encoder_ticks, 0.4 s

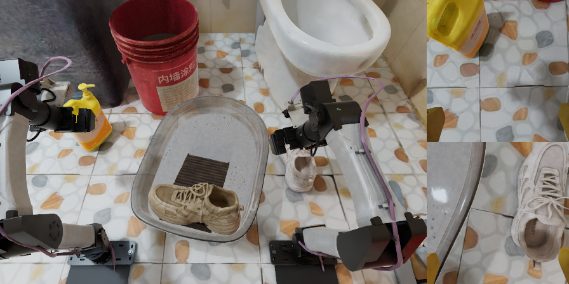R joints 7 72 79 -76 -3 -6, 256 -267 234, 35 10 -93, 24 -97 -2, 94. L joints 12 77 97 -82 5 10, 277 355 305, 48 1 -87, 1 -100 0, 94. Camera -159 -40 856, 56 1 -83, 0 -100 -1
2133,2869,2948,1181,2012,1983,94,2187,2921,3156,1113,2109,2167,94

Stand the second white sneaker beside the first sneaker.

2399,2887,3094,1087,1941,1966,94,2187,2921,3156,1113,2109,2167,94
